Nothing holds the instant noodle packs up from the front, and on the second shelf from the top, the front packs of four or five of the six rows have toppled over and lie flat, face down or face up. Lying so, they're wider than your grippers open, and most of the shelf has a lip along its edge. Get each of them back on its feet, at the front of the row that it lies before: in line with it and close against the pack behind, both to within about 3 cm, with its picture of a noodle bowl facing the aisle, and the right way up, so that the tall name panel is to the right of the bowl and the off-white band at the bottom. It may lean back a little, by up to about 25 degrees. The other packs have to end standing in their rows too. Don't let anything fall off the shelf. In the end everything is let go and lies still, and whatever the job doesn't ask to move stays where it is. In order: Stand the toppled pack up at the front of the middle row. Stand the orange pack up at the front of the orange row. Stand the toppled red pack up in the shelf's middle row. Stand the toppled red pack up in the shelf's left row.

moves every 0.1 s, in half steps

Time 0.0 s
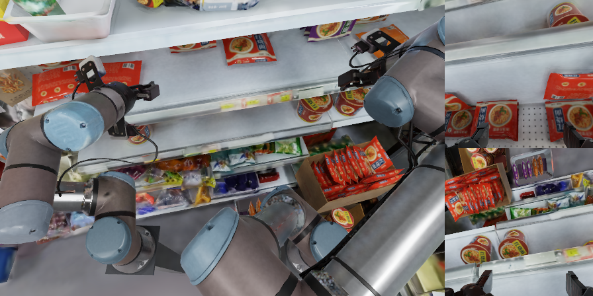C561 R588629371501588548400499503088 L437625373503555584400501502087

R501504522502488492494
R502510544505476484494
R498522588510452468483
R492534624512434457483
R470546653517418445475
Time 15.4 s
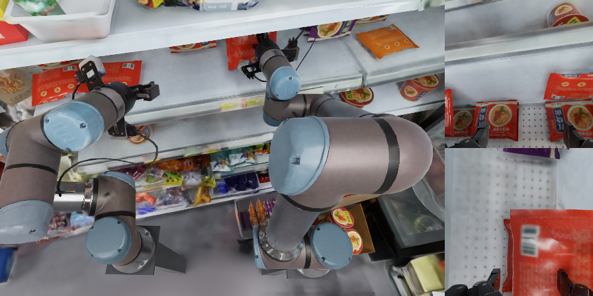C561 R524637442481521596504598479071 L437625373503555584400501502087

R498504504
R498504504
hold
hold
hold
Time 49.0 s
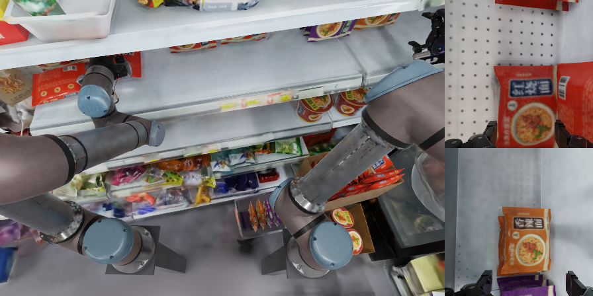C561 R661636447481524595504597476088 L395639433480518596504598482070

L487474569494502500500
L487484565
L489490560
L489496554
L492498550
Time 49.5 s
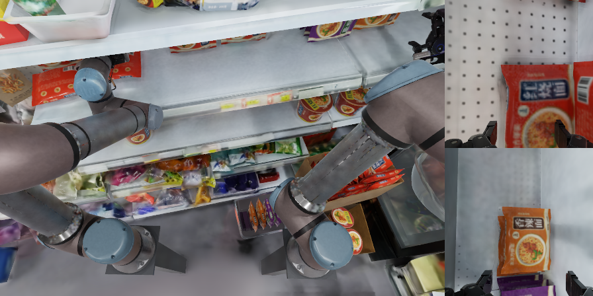C561 R661636447481524595504597476088 L393636443481520596504598481070

L492502544
L494502538
L495504530
L497504524
L497504516
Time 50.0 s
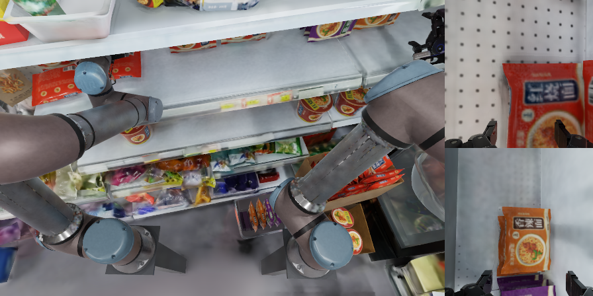C561 R661636447481524595504597476088 L392636448481520596504598481070

L499504512
L500504506
L502504504
L502504502
hold
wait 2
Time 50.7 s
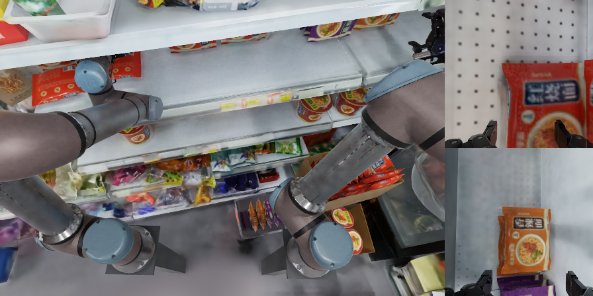C561 R661636447481524595504597476088 L392636449481520596504598480070

L500500502
L500500504
L500500504
L498500506
L498500506
L498498504
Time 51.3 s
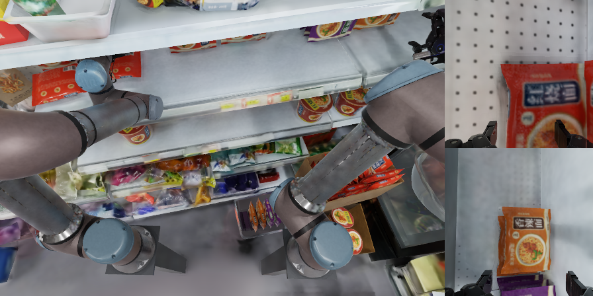C561 R661636447481524595504597476088 L392636450481520596503598480070

L498498506
L498498506
L498498504
L496500504
L496500506
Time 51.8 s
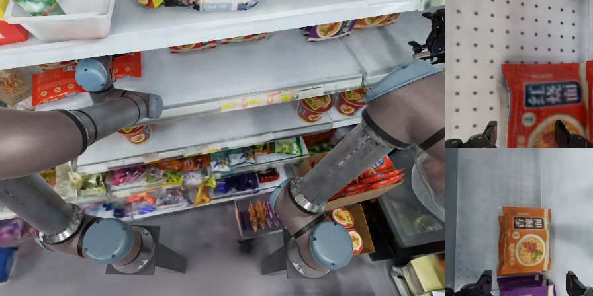C561 R661636447481524595504597476088 L392636450481520596503598480070

L496500504
L496498506
L498498506
L498498504
L498500504
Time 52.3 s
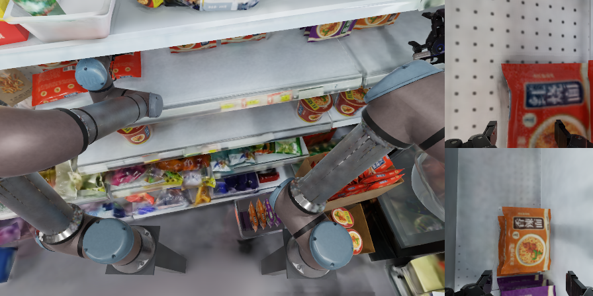C561 R661636447481524595504597476088 L392636451481520596503598480070

L498500506
L498500504
L498500506
L498498506
L498498504
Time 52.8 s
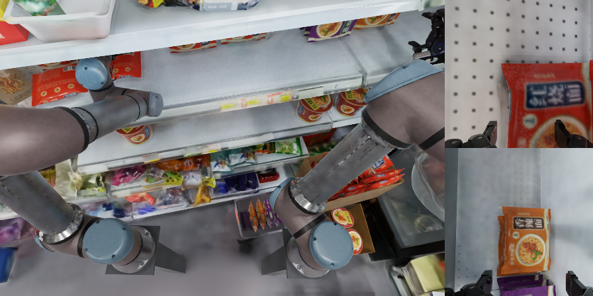C561 R661636447481524595504597476088 L392636452481520596503598480070

L498498504
L498500506
L498500504
hold
hold
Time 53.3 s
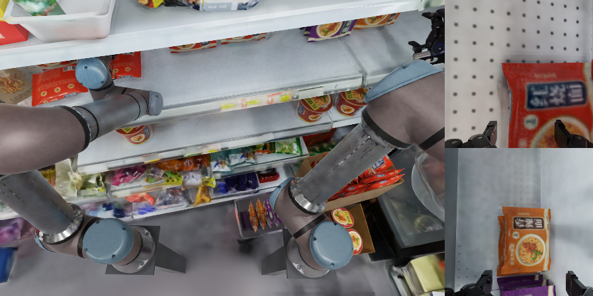C561 R661636447481524595504597476088 L391636453481520596503598480070

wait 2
L503498478
L508496454
L516500411496500498492
L524502375494500498492
L528516343484498495471
L531530321478498495471
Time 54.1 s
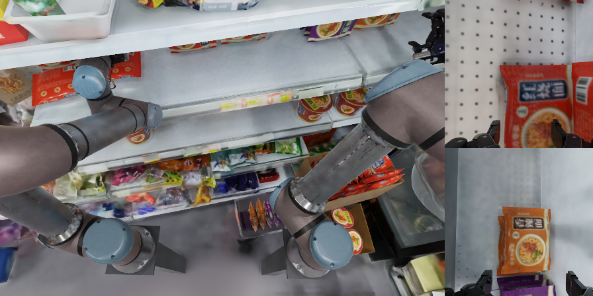C561 R661636447481524595504597476088 L393636442481522596504598478064

L531544309470498493460
L530556303464500492460
L525578321456500492460
L520596341450500490460
L511600390452500492474
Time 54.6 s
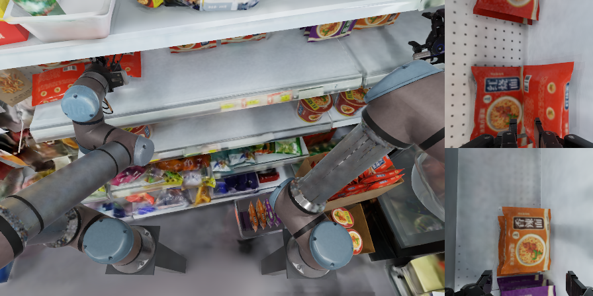C561 R661636447481524595504597476088 L398645413482542589509591459016

L505598434456500492478
L502574466470500495491
L499550484480500495500
L498528492490500498500
L498514496
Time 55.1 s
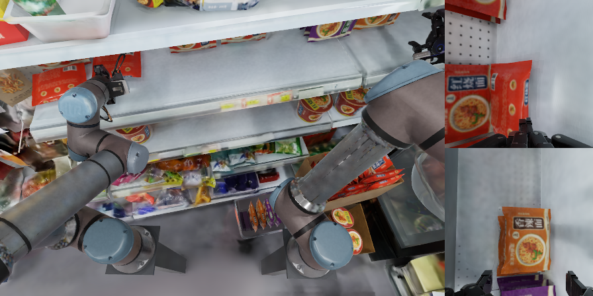C561 R661636447481524595504597476088 L399655407484556582511583446001

L500508498
L500504498
hold
hold
hold
hold
